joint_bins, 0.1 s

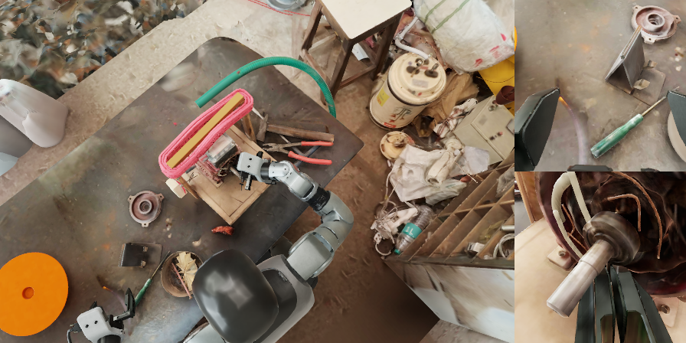R joints -13 -41 -9 -26 30 45 35, 305 -157 79, 69 54 -48, 61 -79 -1, 2. L joints -6 48 53 -42 2 86 -82, 223 288 141, 76 -28 -59, -32 -95 3, 82. Camera 66 -58 1008, 20 -15 -97, -64 -77 -1

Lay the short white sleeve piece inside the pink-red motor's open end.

128 129 129 129 127 127 128 0 128 128 128 128 128 128 128 255
